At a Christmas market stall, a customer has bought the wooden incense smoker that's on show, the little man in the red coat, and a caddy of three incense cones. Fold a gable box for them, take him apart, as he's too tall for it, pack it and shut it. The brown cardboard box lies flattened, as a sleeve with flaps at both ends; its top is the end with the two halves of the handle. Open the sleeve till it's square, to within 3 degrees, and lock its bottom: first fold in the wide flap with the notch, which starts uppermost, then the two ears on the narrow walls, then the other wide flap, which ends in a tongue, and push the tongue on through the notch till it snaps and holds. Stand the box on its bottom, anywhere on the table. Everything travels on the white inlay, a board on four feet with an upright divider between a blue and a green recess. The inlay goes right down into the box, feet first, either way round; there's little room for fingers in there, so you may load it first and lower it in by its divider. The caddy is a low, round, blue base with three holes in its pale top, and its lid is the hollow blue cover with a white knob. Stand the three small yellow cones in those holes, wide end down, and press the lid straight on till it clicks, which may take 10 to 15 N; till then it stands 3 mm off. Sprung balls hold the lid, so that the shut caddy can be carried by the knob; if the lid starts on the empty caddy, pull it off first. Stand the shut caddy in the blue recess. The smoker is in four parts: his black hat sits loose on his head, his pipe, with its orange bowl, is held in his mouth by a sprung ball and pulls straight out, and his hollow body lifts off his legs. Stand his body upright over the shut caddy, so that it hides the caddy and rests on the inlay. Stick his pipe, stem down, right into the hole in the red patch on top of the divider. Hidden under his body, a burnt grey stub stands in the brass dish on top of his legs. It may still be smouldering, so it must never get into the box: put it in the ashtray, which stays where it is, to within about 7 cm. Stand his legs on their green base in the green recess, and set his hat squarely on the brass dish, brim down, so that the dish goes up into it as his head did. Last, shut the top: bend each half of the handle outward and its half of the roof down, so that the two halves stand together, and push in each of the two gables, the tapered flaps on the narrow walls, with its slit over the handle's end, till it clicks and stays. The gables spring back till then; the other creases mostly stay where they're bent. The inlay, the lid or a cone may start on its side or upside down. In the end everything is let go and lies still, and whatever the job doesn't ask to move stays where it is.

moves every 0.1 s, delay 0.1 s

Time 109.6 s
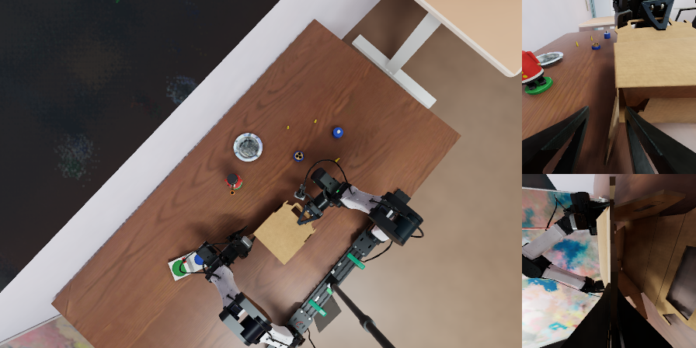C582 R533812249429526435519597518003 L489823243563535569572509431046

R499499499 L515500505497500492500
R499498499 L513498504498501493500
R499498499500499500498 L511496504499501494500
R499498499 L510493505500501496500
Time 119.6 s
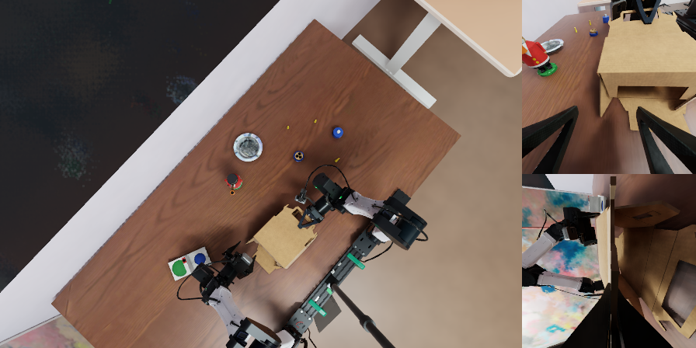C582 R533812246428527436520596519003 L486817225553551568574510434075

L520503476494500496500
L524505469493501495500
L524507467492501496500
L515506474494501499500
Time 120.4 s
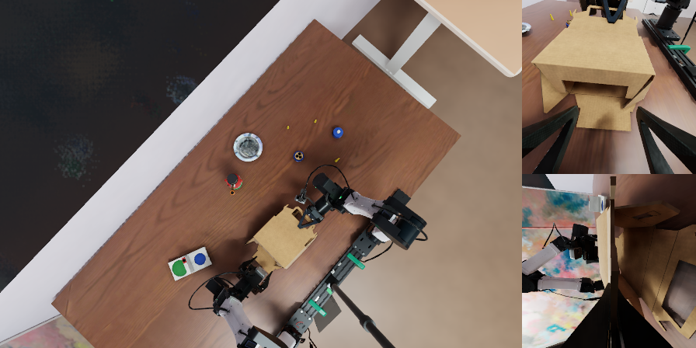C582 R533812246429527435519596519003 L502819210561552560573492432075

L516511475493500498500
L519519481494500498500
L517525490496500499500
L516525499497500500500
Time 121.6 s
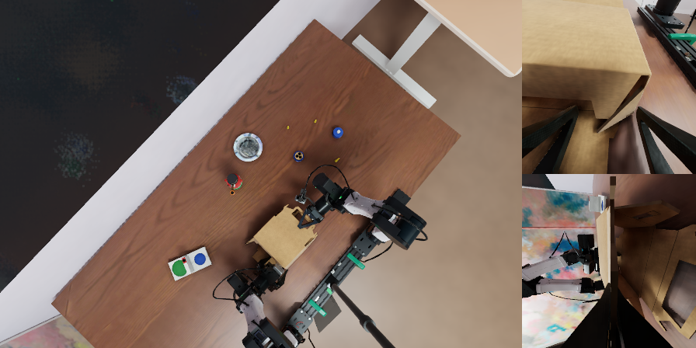C582 R533812246429527435519596519003 L516830212562553558572492431075

R501497497 L489505509495497498500
R501497498 L489506508495498499500
R501497497 L488506509496498499500
R501497497 L487506510496498500500
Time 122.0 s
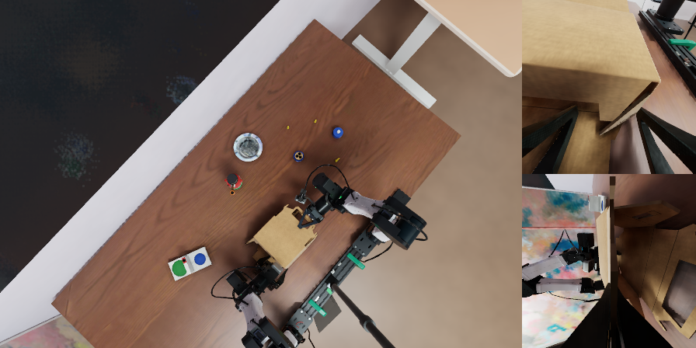C582 R533812246429527435520596518003 L516829212563552558573488432076

R502497497 L485507511497498501500
R502497497 L484507512497498501500
R502497496 L483507512497498502500
R501497496 L484507511497498502500
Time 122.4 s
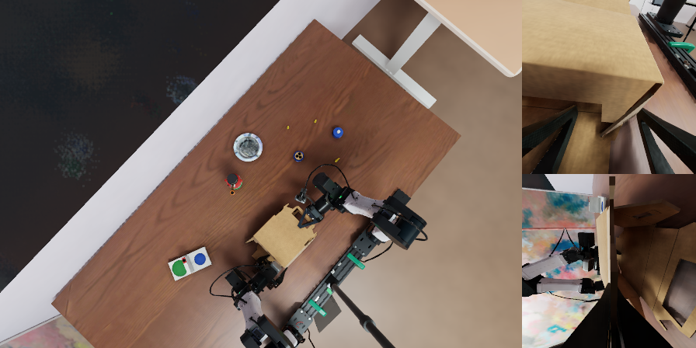C582 R533812246428527436520596518003 L515829213564551558572486432076

R502497495 L485507510497498503500
R502498495 L487507506496498503500
R501498496 L489508504496498503500
R501498496 L489508503496498503500
R500498497 L491508500496498502500
R500498498501499501498 L493508498496498502500
R500498498 L494508497496499502500
R500498498 L494508497495499502500
R500498498 L494508498496499502500
R500498498 L494508498496499502500
R500498498 L495508498496499502500
R500498498 L495508498495499502500
R500498498 L495508497495499502500
R500498498 L494508497496499502500
R500498498 L494508498496499502500
R500498498 L495508498496499502500
R500498498 L497502496499499506500
R500498498 L500496494503499509500
R500498498 L503491492507498512500
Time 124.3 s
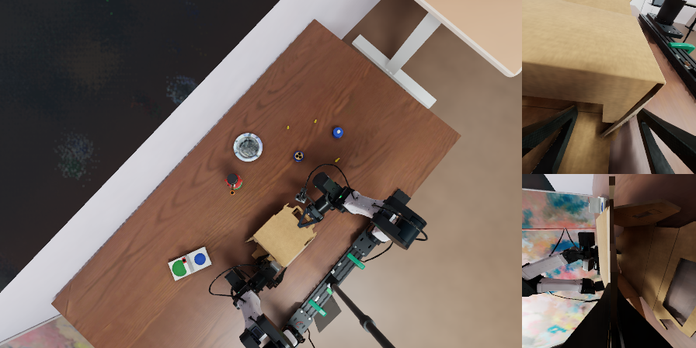C582 R533812246428527436520596518003 L515829213563552558572488432076

R500498499 L506486492509498511500
R500498500 L508489495511499508500
R499498501 L508494497512500507500
R499498502 L510499496511500506500
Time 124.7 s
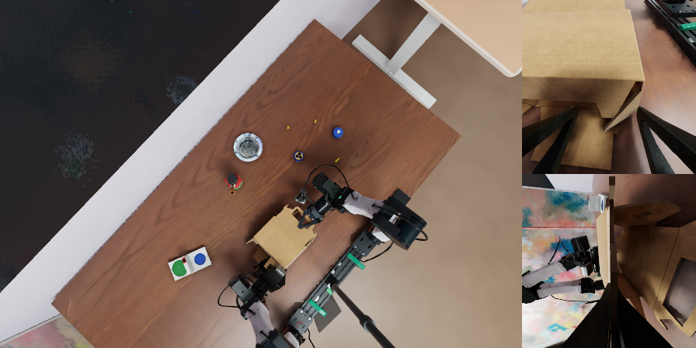C582 R533812246429527435520596518003 L515828212552557564574507433076

R499498501 L510499497511501506500
R499498501 L507498502508501503500
R499499501 L504497506504501499500
R500499499499500500498 L500496509503501499500
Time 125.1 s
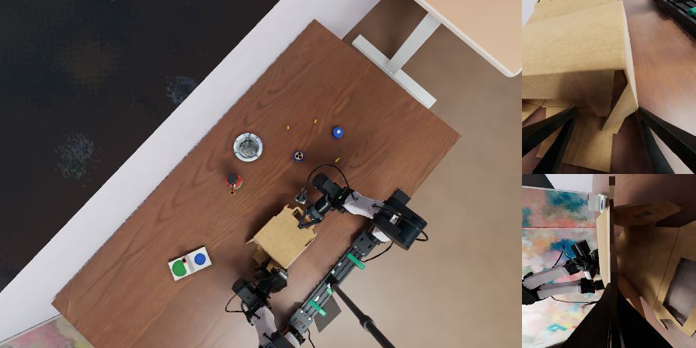C582 R533812246429527435520596518003 L515829211547555569574519435076

R502499497498499500498 L497495511504501500500
R502499497 L495494513504501501500
R502499497 L493493514504502501500
R502499497 L491493516505502502500
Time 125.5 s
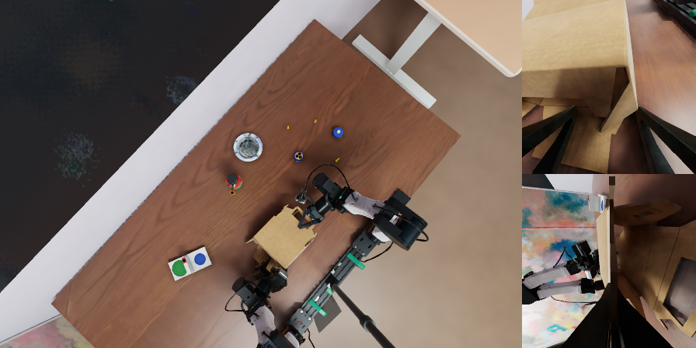C582 R533812246429527435520596518003 L515830211547555569575517436076

R502500497 L490492517505502503500
R501500497 L490492516505502503500
R501500497 L490492516505502503500
R501500497 L495492513505502501500
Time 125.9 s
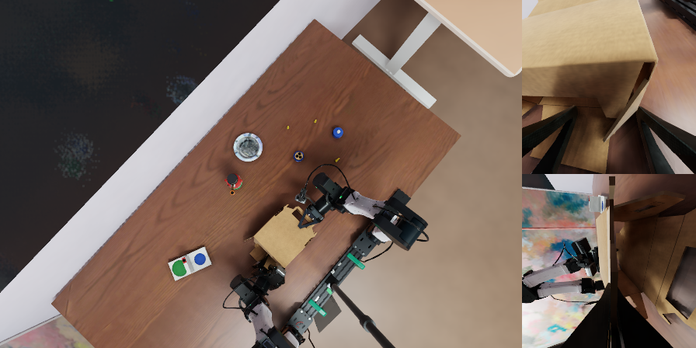C582 R533811246429527435520596518003 L513830214546555569575517436076

R501500497 L498492510505502501500
R501500498 L501492506505502500500
R500500499499500500498 L503492503505502499500
L505492501504503499500
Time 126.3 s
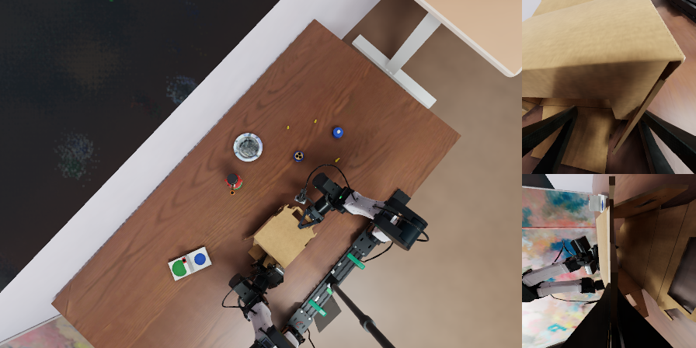C582 R533811246429527435520596518003 L512830215546556569575519436076

R500500501 L506492499504503498500
R500501502500500500498 L508492497504503498500
R499500503 L508491497505503498500
R499500503 L509491498505503499500
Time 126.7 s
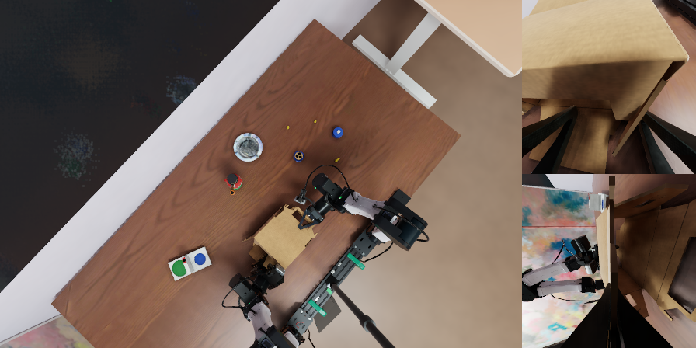C582 R533811245429527435520596518003 L512830214546556569575517436076

R498500504 L508491498505503499500
R498500504 L508492498505503498500
R498500504 L508492499505503498500
R498500504 L508493499504503498500
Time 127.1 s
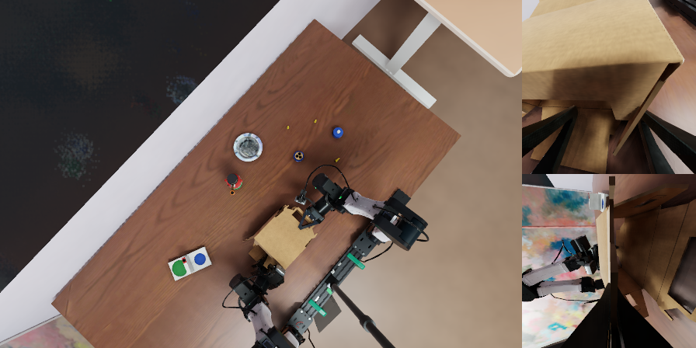C582 R533811245430527434520596518003 L512830214546556569574518435076

R499500503 L507492499504503498500
R499500503 L505493500504502498500
R499500502 L504496500503501498500
R499501502 L502498500
